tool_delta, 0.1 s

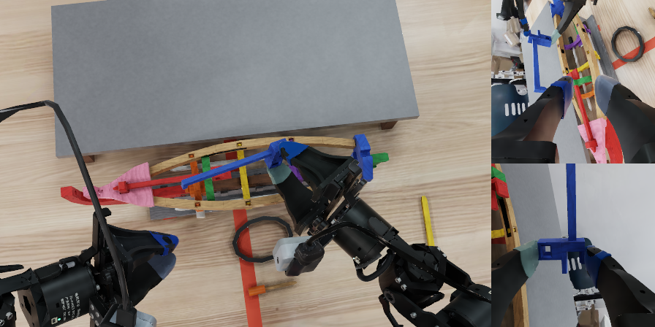R 40 651 183, -71 8 70, 17 -95 27, 40. L -80 620 71, 77 51 38, -17 74 -65, 19. Camera 824, 0 97 26, 100 0 0

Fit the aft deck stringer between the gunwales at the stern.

R511496499505514488488 L503505495492502517501
